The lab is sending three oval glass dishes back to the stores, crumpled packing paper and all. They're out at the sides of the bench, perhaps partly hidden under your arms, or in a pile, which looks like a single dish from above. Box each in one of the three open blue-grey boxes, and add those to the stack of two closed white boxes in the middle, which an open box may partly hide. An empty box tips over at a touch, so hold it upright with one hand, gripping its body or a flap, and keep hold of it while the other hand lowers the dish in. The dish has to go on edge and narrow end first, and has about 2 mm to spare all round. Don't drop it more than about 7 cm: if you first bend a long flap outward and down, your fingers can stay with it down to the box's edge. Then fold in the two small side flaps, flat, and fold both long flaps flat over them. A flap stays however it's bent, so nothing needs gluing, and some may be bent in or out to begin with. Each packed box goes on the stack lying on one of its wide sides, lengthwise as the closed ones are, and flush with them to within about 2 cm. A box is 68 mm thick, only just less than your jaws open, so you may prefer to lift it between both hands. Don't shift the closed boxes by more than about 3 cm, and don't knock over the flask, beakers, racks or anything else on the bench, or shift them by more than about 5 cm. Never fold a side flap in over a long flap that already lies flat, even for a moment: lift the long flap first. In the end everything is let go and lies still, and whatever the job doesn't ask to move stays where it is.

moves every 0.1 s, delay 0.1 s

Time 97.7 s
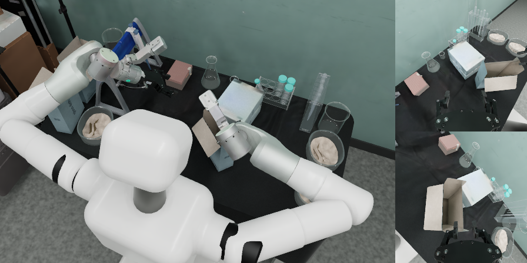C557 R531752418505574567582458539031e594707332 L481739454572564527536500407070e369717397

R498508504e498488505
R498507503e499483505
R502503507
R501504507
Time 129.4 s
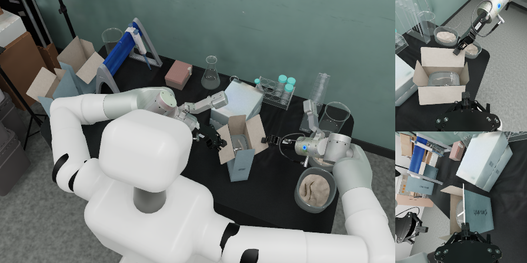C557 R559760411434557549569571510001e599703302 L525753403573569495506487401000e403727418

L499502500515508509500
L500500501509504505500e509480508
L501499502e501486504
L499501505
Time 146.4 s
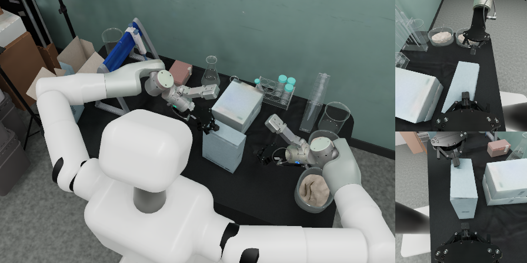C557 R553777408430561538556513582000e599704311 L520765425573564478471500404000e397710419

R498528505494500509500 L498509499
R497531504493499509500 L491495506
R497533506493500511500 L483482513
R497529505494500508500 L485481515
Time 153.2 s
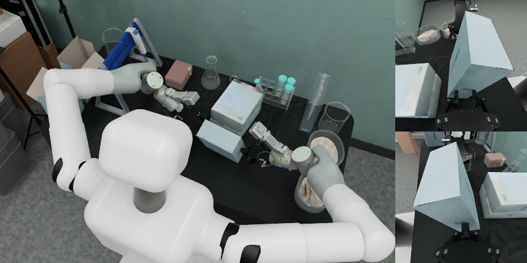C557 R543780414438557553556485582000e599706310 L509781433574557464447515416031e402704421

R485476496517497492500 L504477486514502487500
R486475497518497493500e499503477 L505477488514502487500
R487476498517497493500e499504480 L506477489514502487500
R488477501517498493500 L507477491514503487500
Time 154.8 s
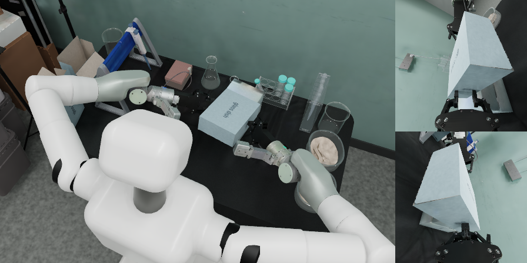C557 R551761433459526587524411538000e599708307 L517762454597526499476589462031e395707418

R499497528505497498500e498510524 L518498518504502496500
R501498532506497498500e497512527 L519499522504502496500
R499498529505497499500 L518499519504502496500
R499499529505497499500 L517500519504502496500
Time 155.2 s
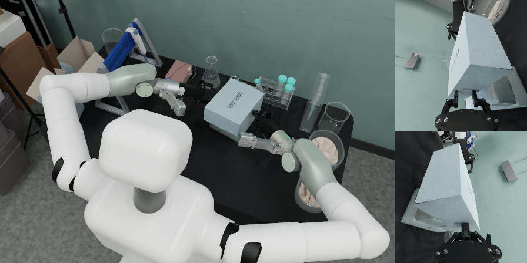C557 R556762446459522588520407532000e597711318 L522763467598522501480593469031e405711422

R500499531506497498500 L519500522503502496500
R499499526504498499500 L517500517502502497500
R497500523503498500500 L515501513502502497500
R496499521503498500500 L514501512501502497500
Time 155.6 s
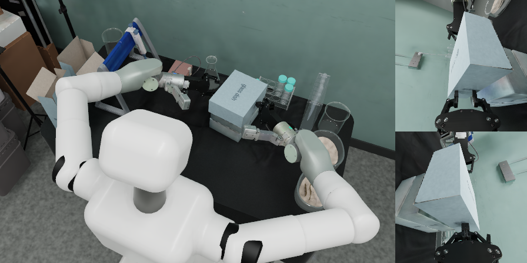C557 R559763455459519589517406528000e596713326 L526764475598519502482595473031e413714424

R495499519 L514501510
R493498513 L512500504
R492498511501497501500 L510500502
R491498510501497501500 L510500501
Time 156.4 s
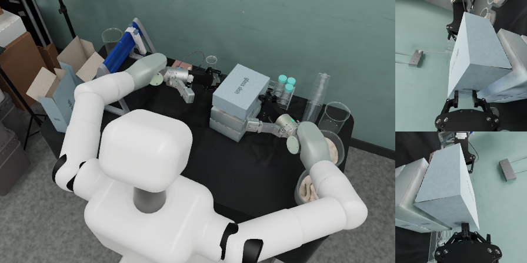C557 R563765464459519589516405527000e593716334 L529767484598519502483595473031e425720424

R491498508 L509500499
R490497505 L509499496
R489496503 L508498494
R489496502 L507497492
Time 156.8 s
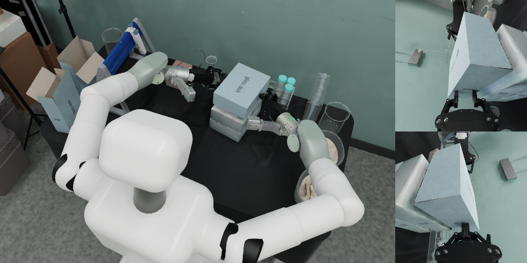C557 R563766465459519589516405527000e592716336 L530767486598519502483595473031e428722424

R489496502 L507497492
R488495501 L507497492
R488495501 L506497492
R488495501 L506497492
R488495501 L507497492
R488495501 L507497492
R488495501 L506497492
R488495501 L506497492
R488495501 L507497492
R488495501 L507497492
R486499501502498502500 L504501491501502498500
R485503500503497502500 L503504490502501498500
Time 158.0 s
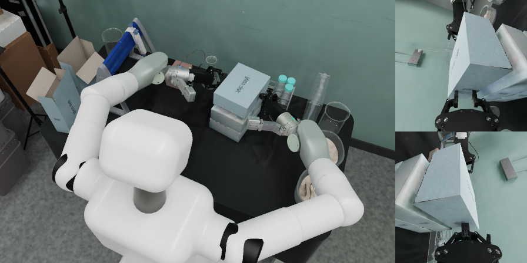C557 R563766465459518590516405526000e591717336 L529767486598518503483595475031e428722424

R484505500503497501500 L502505490
R486505500502497501500 L503505490
R487504501501497501500 L505505491
R487502501 L506503491
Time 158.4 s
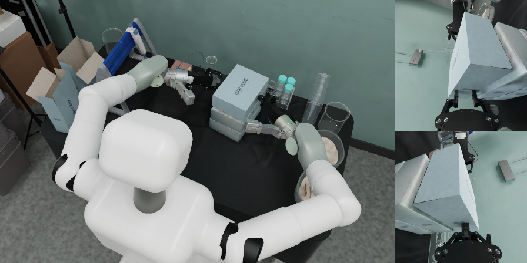C557 R562769465458516589516404525000e591719337 L528770485598518504484596476031e427723424

R488502500 L506503492
R488503500 L506504492
R488502501 L507503492
R488499501 L507501492
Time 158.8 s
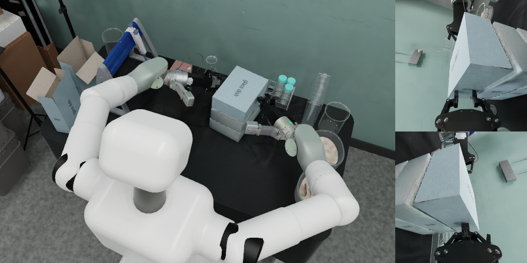C557 R562771465458517589515404525000e590719338 L528772485598518504483596476031e428724423

R488497501 L507498492
R488497501 L506498492
R488497501 L506498492
R488497501 L507498491
R488496501 L506498491
R488496501 L506498492
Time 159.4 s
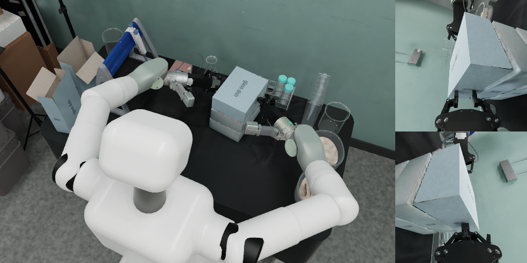C557 R562771465458517589515404525000e590720338 L528772485598518504484596476031e428724423

R488497500 L506498492
R488497500 L506498492
R488496501 L507498492
R488496501 L507498492
R488497501 L506498492
R491498499 L503499494
R494498497 L500500496
R498499495 L498501498
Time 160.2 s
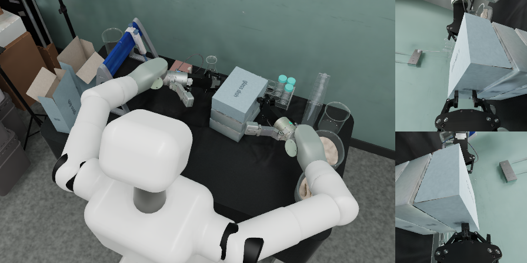C557 R562771465457516589515404525000e590720337 L528772485598518502484596476031e428724423

R502501495 L497502500
R506498486 L484497498
R510493477 L472491496
R510492472 L467490488
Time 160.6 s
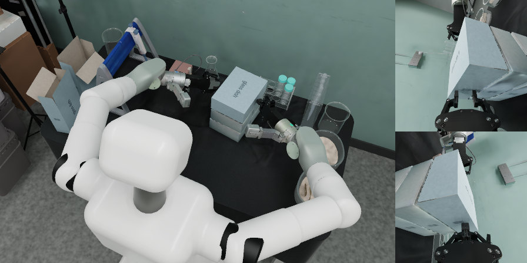C557 R562769460455515588516404524000e592719334 L522771483599517501484595475031e423723423

R508494472 L471493479
R504498481 L483498482
R501503482 L487500480
R497506478 L488502473
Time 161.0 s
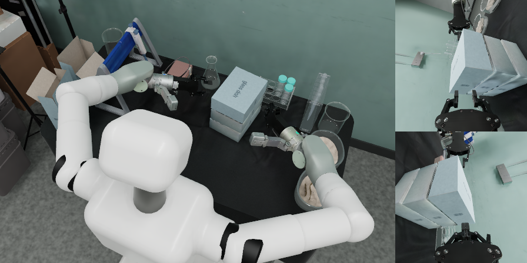C557 R564767451456515588516404524000e595716325 L515769476599517501484596475031e409717422

R498508476 L486503470
R500507484 L491501482
R500504493 L493501486
R500502498 L493501485
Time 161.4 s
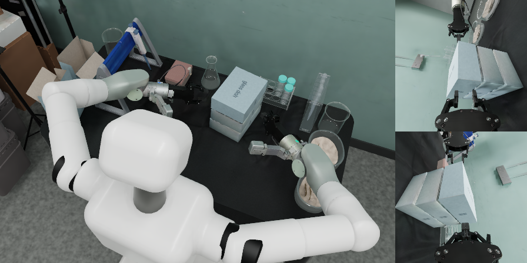C557 R563769445456515588516404524000e597716321 L511770468599517501484596475031e400715420

R500502499 L493502485
R500502499 L494501488
R500502499 L495500491
R500502499 L496500492
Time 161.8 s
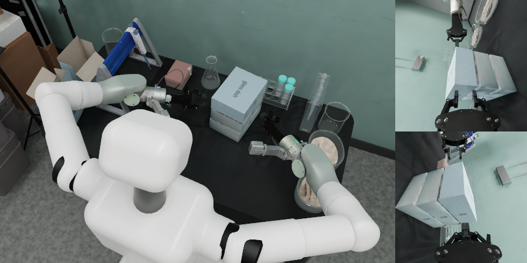C557 R563769445456515588516404524000e597716321 L508771462599517501484596475031e396715419

L496500493
L496501493
L496501493
L497501494
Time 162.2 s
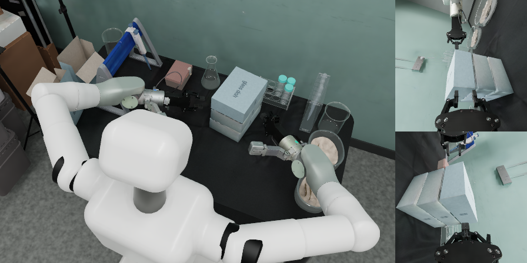C557 R563769445456515588516404524000e597716320 L507771460599517501484596475031e394714418

L498501497
hold
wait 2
Le492512494
Le487525488
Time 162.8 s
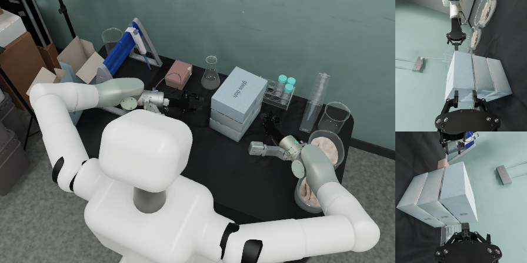C557 R563769445456515588516404524000e597716320 L507772459598517501483596476031e393716416

Le486531485
Le488533484
L496505500e490536481
L493513498500500503500e491539479
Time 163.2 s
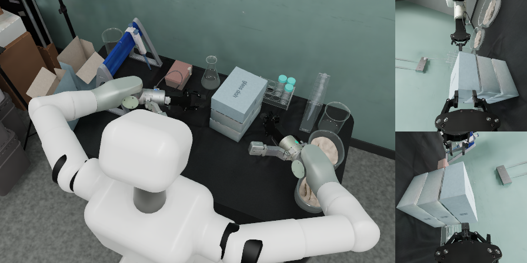C557 R563770445456515588516404524000e597716320 L509768460599513501487596476031e390725413

L492515498500500504500e493544476
L492511500500499503500e496550472
L493506502e500558467
L491507504e504565463
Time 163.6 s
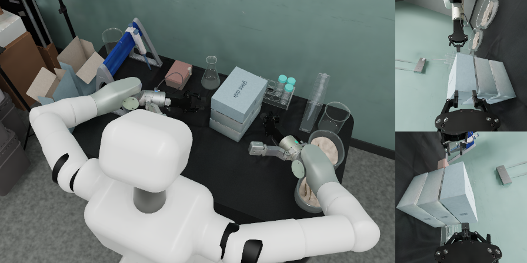C557 R563770445456515588516404524000e597716320 L509770458599515500486596476031e389731410

L489507505500498502500e508572458
L486508507500497503500e514577453
L483509509500496503500e520583448
L480511512500496503500e526587443
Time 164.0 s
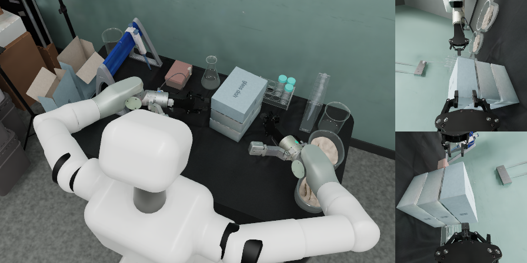C557 R563770445456515588516404524000e597716320 L512768456599514497486596476031e391737408

L476512514500495503500e533591439
L473514517500493504500e536590438
L469517520500492504500e533583440
L465519522500491504500e529577442
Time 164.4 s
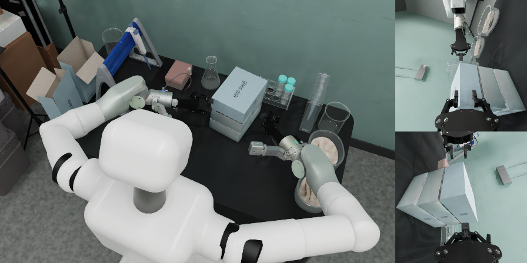C557 R563770445456515588516404524000e597716320 L516766453599513493486596478031e394744406

L461522524499490505500e526570444
L459524525499489505500e522564447
L457526526499489505500e519558450
L456528527499489505500e516551453
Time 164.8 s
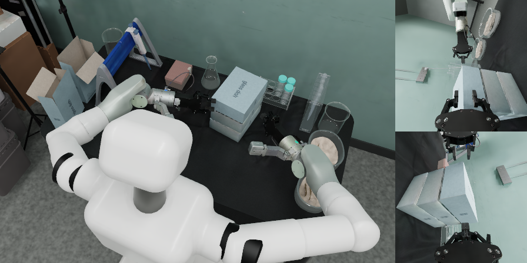C557 R563770445456515588516404524000e597716320 L518764452599512492487597479031e397750403

L456529527498489506500e512545457
L456530526498489506500e509539461
L457530525498489506500
L459529524498489506500
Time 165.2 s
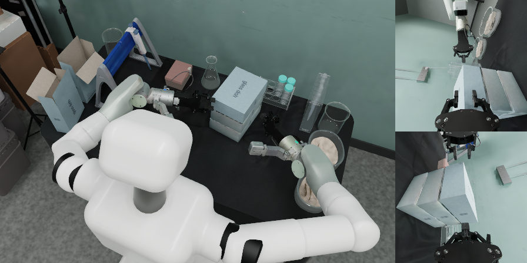C557 R563770445456515588516404524000e597716320 L515765454599511494488597478031e400756399

L466525518498492506500e505523474
L472519514499494505500e508523477
L473519514499494504500
L471521516499493505500
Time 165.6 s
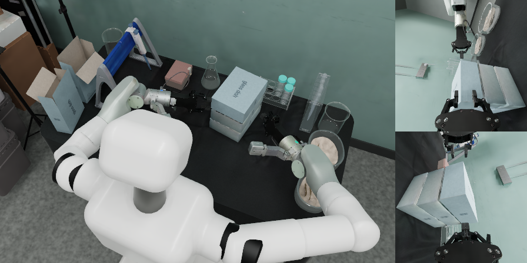C557 R563770445456515588516404524000e597716320 L514766455599512495487597478031e401759395

L470523516499493506500
L478516511499495504500
L486508508499497501500
L491502507
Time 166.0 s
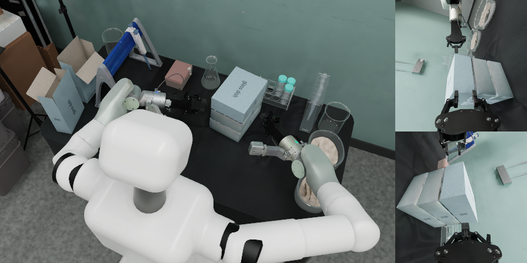C557 R563770445456515588516404524000e597716320 L508771458599516500484596476031e400760393

L495501504
L497500502
hold
hold
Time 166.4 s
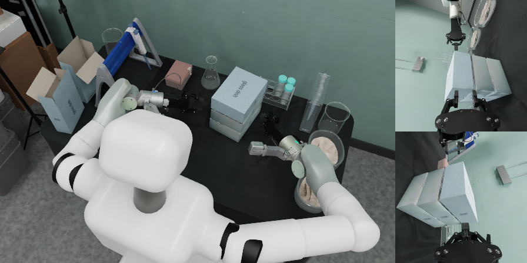C557 R563770445456515588516404524000e597716320 L507771459599516501484596475031e399761392

hold
L496477500494496498507
L492454500488493495507
L489444499488493494505
L489445499487493495500
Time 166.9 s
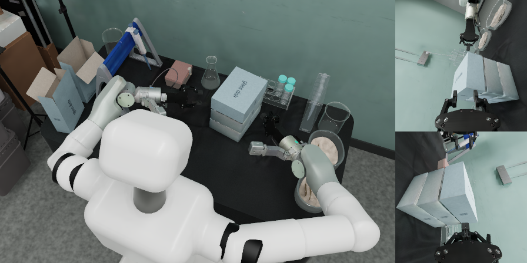C557 R563770445456515588516404524000e597716320 L505756459599510507493592460038e395759391

L486448498487492495500
L483451498488492494500
L477459498488493494500
L473465498487493494500
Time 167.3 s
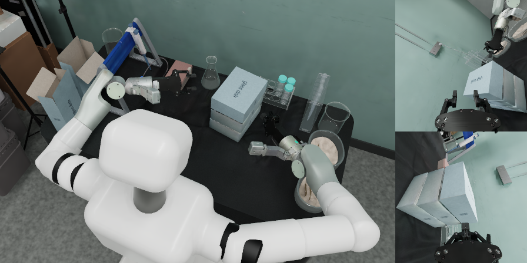C557 R563770445456515588516404524000e597716320 L498736459599503517507582443038e387756387

L469475499488493495500
L467483498489493496500
L473490498492495498500
L472495498493495498500
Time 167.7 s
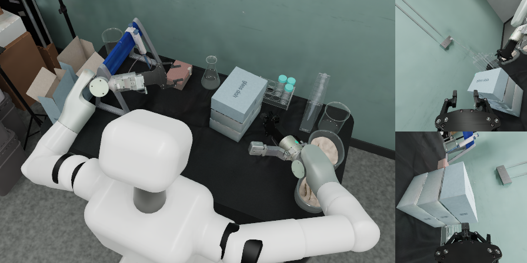C557 R563770445456515588516404524000e597716320 L486727458597500525518571431038e379754380

L467497498491495497500
L465499498491495497500
L464500499491495497500
L464501499491494496500
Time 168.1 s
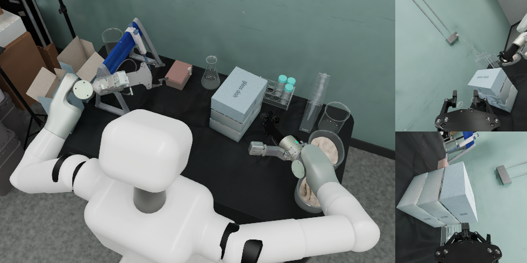C557 R563770445456515588516404524000e597716320 L472726458595499532526560424038e374753371

L463501499491494496500
L476501498494497498500
L476501499495496498500
L469501498492496497500
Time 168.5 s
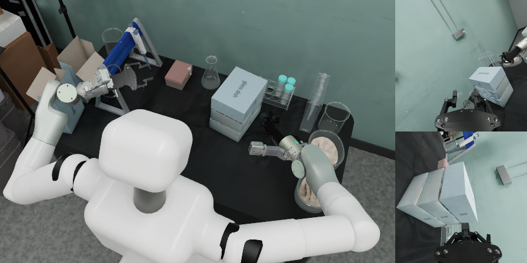C557 R563770445456515588516404524000e597716320 L459726457592498538534550420038e372753362

L463501499491495496500
L476500501495496497500
L475501500494496497500
L468501498491495497500
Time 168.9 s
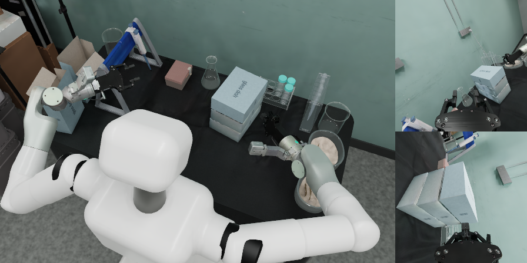C557 R563770445456515588516404524000e597716320 L449726456591498542539541418038e372754356

L462501500491494496500
L477500500495496498500
L476501501494496498500
L469500499491495496500
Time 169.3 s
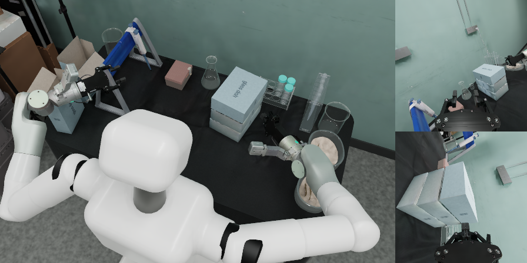C557 R563770445456515588516404524000e597716320 L438726456588499548546531416038e372754350

L463500500490494495500
L463501499490494496500
L462501499490493496500
L464500499491494496500
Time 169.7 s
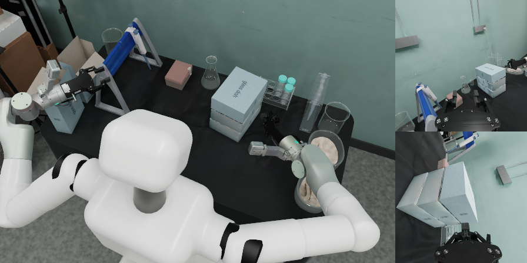C557 R563770445456515588516404524000e597716320 L423726455583501555554515417038e371752345

L464500499490494496500e493488487
L463500499489493495500e491486487
L466502500490494496500
L466502500490494496500
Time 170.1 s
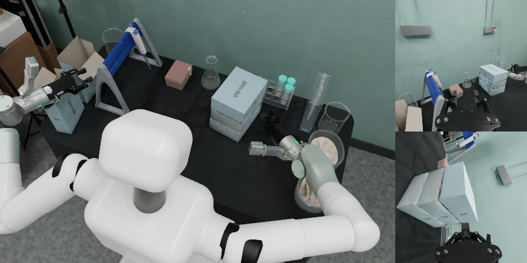C557 R563770445456515588516404524000e597716320 L409727454579504561562499421038e369749340

L464500499489494496500
L467499499490494496500
L467499499490494496500
L465500499489494495500e491483493
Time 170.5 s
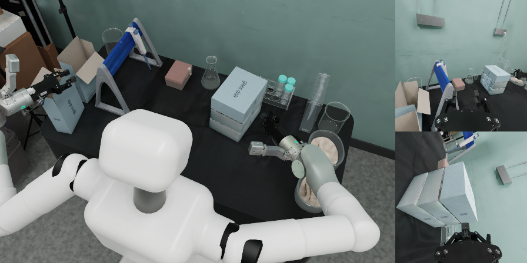C557 R563770445456515588516404524000e597716320 L395727453574509567567483428038e367745338

L468500499490494496500e490482493
L467502499489494497500
L465500499489494496500
L467499499491494496500
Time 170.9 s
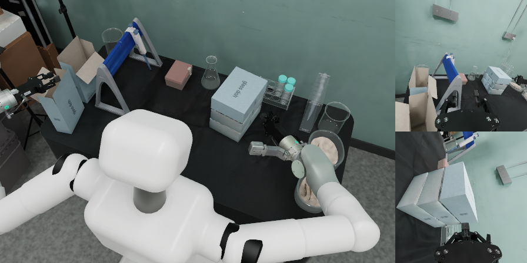C557 R563770445456515588516404524000e597716320 L382727453569515571571468438038e364739336

L468503499490494496500
L466506499488493495500
L471505500490494496500
L473511500490494496500e493481497
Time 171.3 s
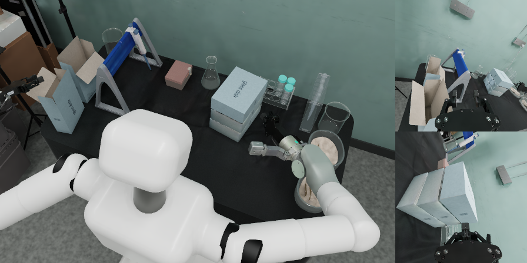C557 R563770445456515588516404524000e597716320 L368729452563522574574453451038e361733336

L472518499489494495500e493480497
L475520499489495496500
L480522499490495496500
L482527499490494496500
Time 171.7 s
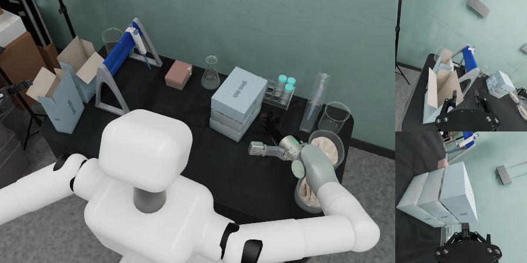C557 R563770445456515588516404524000e597716320 L359736451559528575574444463038e360729336

L481528499490494495500
L489517500494497497500e496486500
L492514501495498498500e495484500
L491518499493498499500
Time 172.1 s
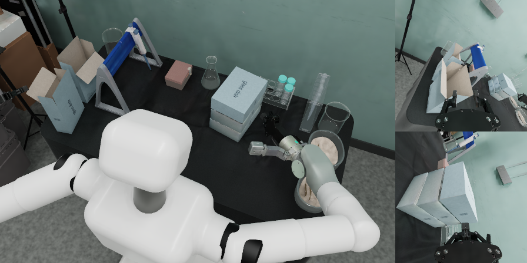C557 R563770445456515588516404524000e597716320 L354744451556533576573437473038e359727336

L491517499494497498500
L493513500496498498500
L495510501497498498500
L496508501497499499500
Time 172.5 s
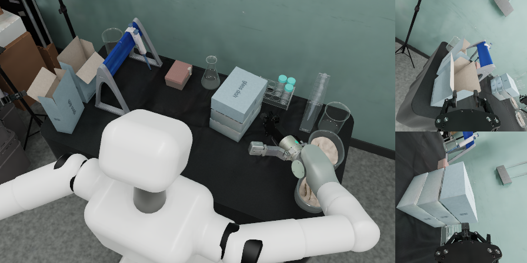C557 R563770445456515588516404524000e597716320 L350750451554537576572434480038e358724337

L497507501497499499500e497491502
L497507501497499499500e497491501
L496510499497499499500
L497508500498499499500
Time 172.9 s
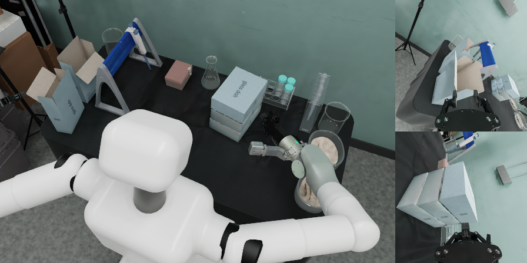C557 R563770445456515588516404524000e597716320 L348752451554538575572432483038e357723337

L499504500
hold
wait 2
L495506511499500498494
L490511521499500496494
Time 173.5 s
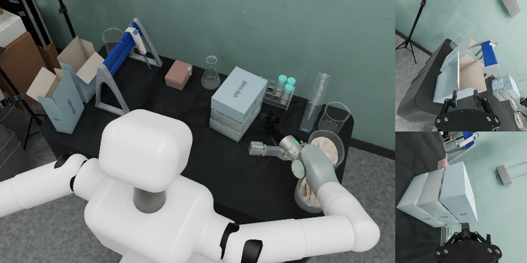C557 R563770445456515588516404524000e597716320 L347754452554539575571431485037e357723339

L493508516499500497495
L502506513
L509506514
L511506514
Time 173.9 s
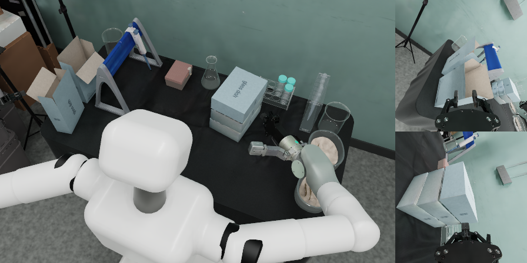C557 R563770445456515588516404524000e597716320 L347757458554538575569429486032e356723346

L507503508
L506502507
L506503508e499497503
L507503508e499496503
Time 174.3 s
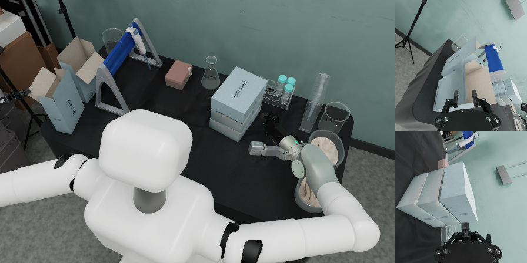C557 R563770445456515588516404524000e597716320 L349758462555537575569429485032e356724348

L506505505
L505504505
L505503506
L506502506
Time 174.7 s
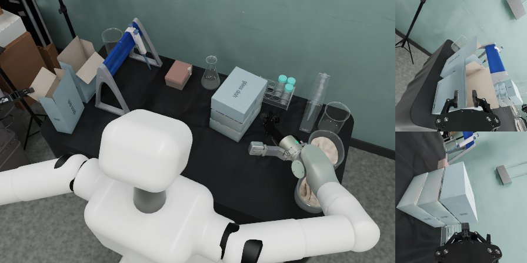C557 R563770445456515588516404524000e597716320 L351760464555538575569429486032e356724349

L504501504
L502500502500500500468
L501500501500500500468
L502499501501500500481
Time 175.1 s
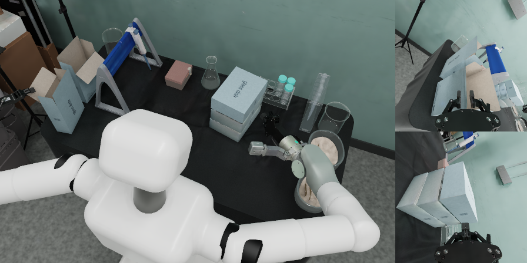C557 R563770445456515588516404524000e597716320 L351760465554538575569429486001e356724350

L501499501
L501500500
hold
hold
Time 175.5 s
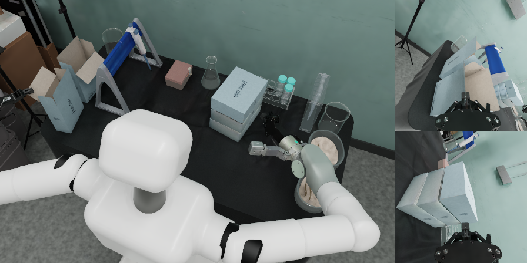C557 R563770445456515588516404524000e597716320 L352760465554538575569429485001e356724348

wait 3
L505492498
L510483496500501500500
L521484491500502500500
L529493488500503500500
L533497486500503499500
